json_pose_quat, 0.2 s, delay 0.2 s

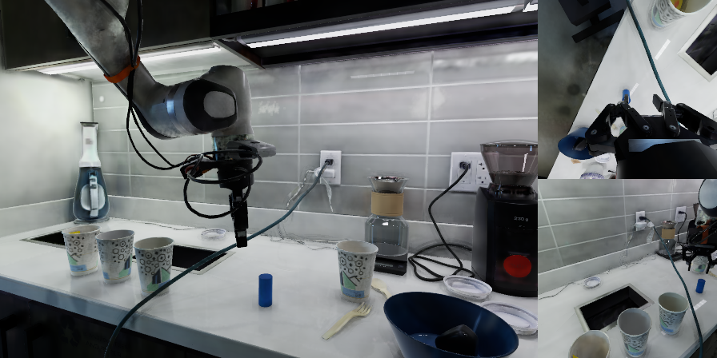R 534 161 136, 8 -1 -100, 37 93 2, 54. Camera 254 -402 327, 52 85 -10, 85 -53 0
{"arm": {"position": [0.534, 0.161, 0.136], "rotation": [0.038, 0.191, 0.981, 0.002], "gripper": 0.054}}

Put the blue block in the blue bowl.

{"arm": {"position": [0.569, 0.115, 0.100], "rotation": [0.042, 0.173, 0.984, -0.010]}}
